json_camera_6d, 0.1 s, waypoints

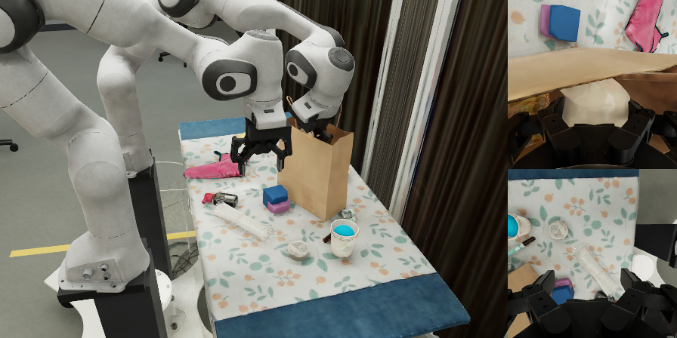R 18 4 1016, 0 84 55, -97 13 -20, 85. L 165 -87 1264, -14 55 82, -53 -75 41, 76. Camera 818, 0 -84 -55
{"right": {"position": [0.018, 0.004, 1.016], "rotation": [0.237, 0.531, -0.813, -0.972, 0.129, -0.198], "gripper": 0.085}, "left": {"position": [0.165, -0.087, 1.264], "rotation": [-0.839, 0.378, -0.391, -0.526, -0.746, 0.408], "gripper": 0.076}}

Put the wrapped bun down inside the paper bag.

{"right": {"position": [0.018, 0.004, 1.016], "rotation": [0.235, 0.529, -0.816, -0.972, 0.129, -0.196], "gripper": 0.085}, "left": {"position": [0.167, -0.078, 1.262], "rotation": [-0.829, 0.392, -0.399, -0.541, -0.741, 0.397], "gripper": 0.076}}
